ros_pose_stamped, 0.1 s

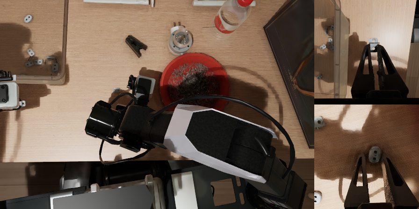R 220 -50 16, 29 -11 -95, -34 -94 0, 20. L 254 190 182, -3 -50 -86, -100 6 -1, 8. Camera 149 -19 850, 10 -9 -99, -14 -99 8
right_pose: {position: {x: 0.2195, y: -0.0502, z: 0.0160}, orientation: {x: 0.973, y: -0.172, z: 0.154, w: 0.028}}
right_gripper: {position: 0.0205}
left_pose: {position: {x: 0.2540, y: 0.1902, z: 0.1816}, orientation: {x: 0.660, y: -0.705, z: 0.181, w: 0.188}}
left_gripper: {position: 0.0083}

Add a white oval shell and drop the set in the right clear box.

right_pose: {position: {x: 0.2217, y: -0.0540, z: 0.0117}, orientation: {x: 0.972, y: -0.175, z: 0.154, w: 0.030}}
right_gripper: {position: 0.0159}
left_pose: {position: {x: 0.2540, y: 0.1902, z: 0.1816}, orientation: {x: 0.660, y: -0.705, z: 0.182, w: 0.187}}
left_gripper: {position: 0.0032}
